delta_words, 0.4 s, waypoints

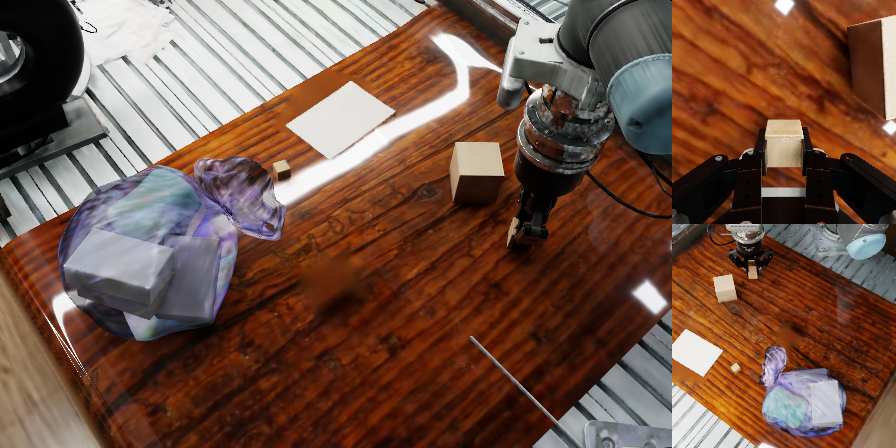R 246 702 502, 0 100 0, 23 0 97, 29. Camera 733, 1 81 59, 100 -1 0

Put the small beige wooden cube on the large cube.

R left 25 up 66 away 52 ccw 8 close 29
